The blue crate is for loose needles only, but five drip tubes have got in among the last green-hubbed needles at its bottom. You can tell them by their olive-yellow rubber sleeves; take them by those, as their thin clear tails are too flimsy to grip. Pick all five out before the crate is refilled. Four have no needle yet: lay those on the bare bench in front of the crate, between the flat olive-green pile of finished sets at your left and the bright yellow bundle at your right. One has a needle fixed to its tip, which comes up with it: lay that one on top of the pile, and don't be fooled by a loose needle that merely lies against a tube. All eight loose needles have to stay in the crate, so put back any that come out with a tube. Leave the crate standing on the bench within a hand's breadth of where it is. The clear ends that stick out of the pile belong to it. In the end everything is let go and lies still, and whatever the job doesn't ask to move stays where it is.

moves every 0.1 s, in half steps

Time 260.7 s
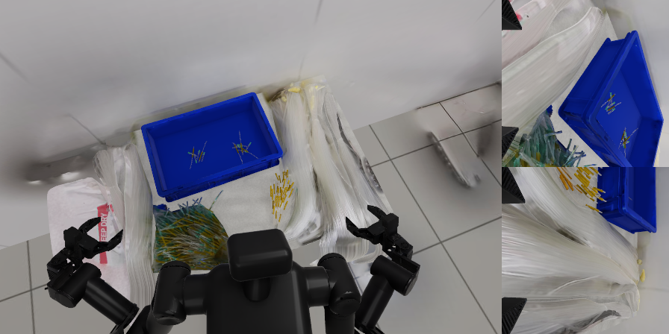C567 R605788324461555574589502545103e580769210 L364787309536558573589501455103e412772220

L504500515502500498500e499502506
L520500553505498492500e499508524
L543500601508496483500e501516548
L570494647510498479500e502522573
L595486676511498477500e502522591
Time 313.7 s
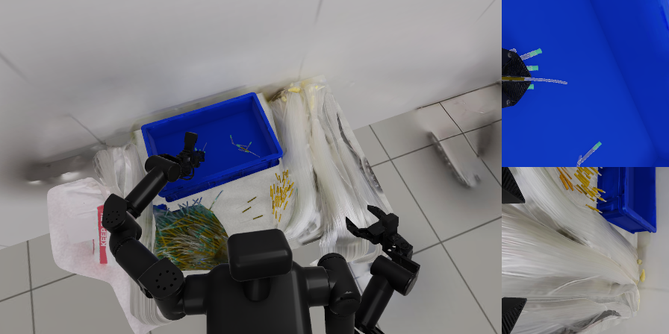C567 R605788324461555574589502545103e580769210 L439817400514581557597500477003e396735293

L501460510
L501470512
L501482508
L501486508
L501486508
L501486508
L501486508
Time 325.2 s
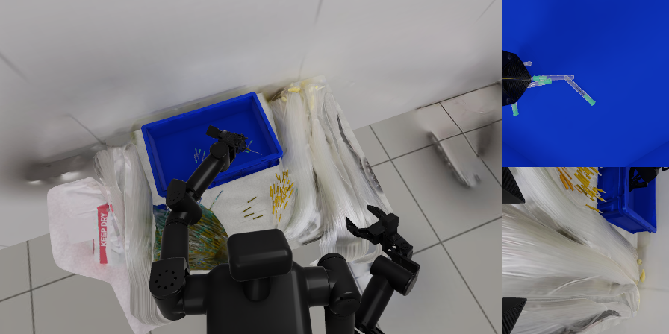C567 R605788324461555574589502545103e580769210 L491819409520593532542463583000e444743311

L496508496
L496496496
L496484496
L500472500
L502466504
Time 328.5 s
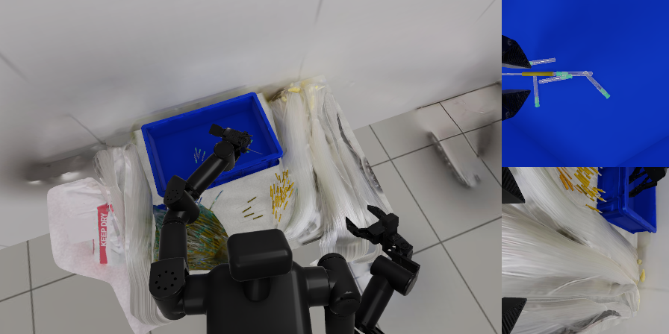C567 R605788324461555574589502545103e580769210 L496812406520593530540464585026e442741312

L507508495e504490504
L500504500500498502500
L502504498
L506506497
L508506497498498500500
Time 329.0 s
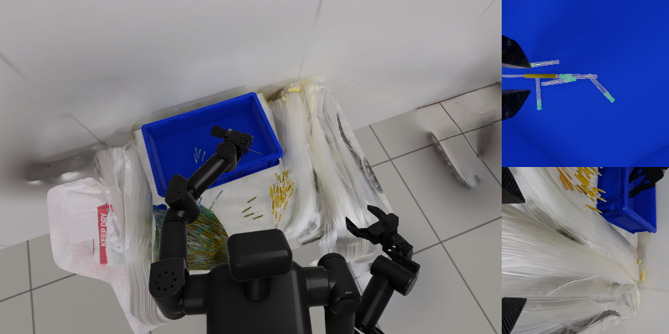C567 R605788324461555574589502545103e580769210 L497813406519594530539465585026e443740312

L509508495
L507506495
L505508494
L507508495498498500500
L509508495e508492503
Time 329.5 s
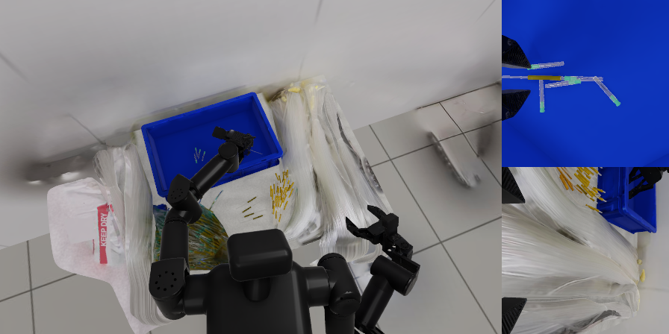C567 R605788324461555574589502545103e580769210 L499814405520594528537466586026e445740312

L509508495
hold
hold
hold
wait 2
L502504502500498500484
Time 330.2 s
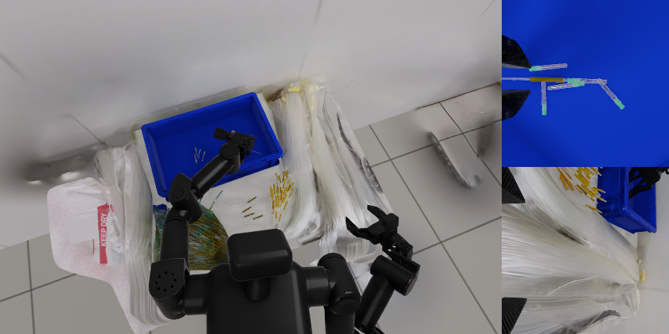C567 R605788324461555574589502545103e580769210 L499815405519594529537466587024e446740313

L502508502500498500484
L502510502500500502487
L502512502500500502495
L502508502
L502508502
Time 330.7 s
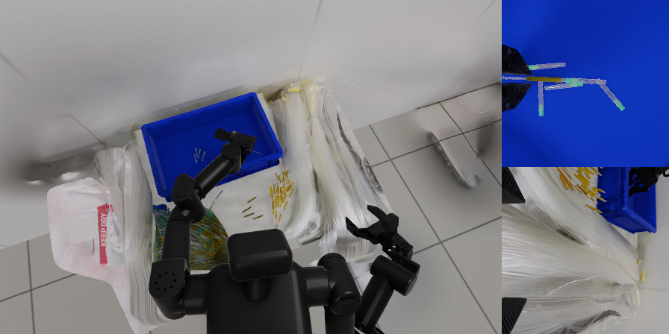C567 R605788324461555574589502545103e580769210 L500817405518594529536466587010e448739313

L502508502
L502510502
L502510502
L502508500
L504508500
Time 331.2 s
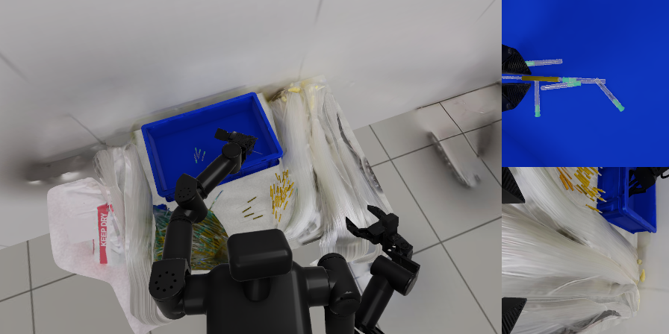C567 R605788324461555574589502545103e580769210 L500819406518594529537466587010e450739313

L504510500
L502510498
L498510496
L499510494
L499510494
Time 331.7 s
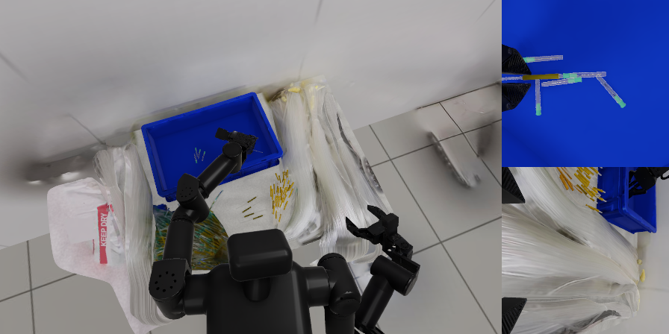C567 R605788324461555574589502545103e580769210 L501819407518594530537466586010e452739313

L499510494
L499510494
L499510494
L499510494
L499510494
L499510494
L497510494
L497510494
L499510494
L499510494
L497510494498500500490
L497510494498500500490
L499508494498500500495
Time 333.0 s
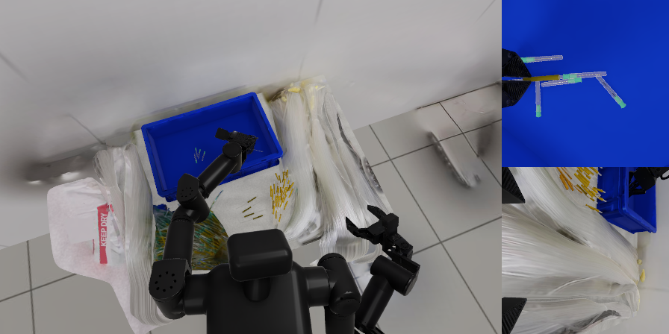C567 R605788324461555574589502545103e580769210 L501819407518594529537466587003e452739313

L499508494
L499508494
L499508494
L499496494
L499484494
L498476496
L498470500
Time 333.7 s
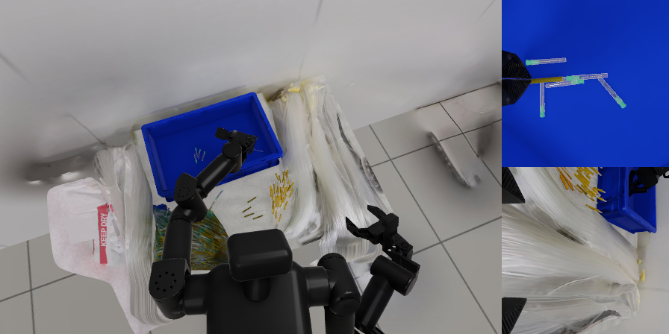C567 R605788324461555574589502545103e580769210 L500816406518594528537467587000e450739313

L500468502
L500468504
L500466502
L498468502
L500480502
